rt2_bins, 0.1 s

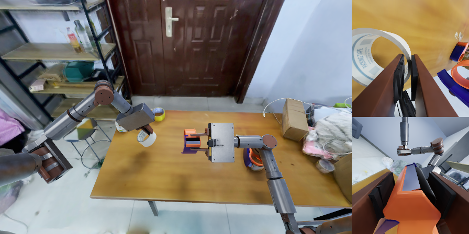R 480 -68 233, 0 100 0, 76 0 65, 43. L 608 127 140, 0 -48 -88, 2 -88 48, 8. Base. Head 0 46. Camera 149 0 714, 69 0 -72, 0 -100 0

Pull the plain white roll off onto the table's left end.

0 128 128 128 128 128 128 255 133 136 123 153 127 128 255 128 128 128 128 128
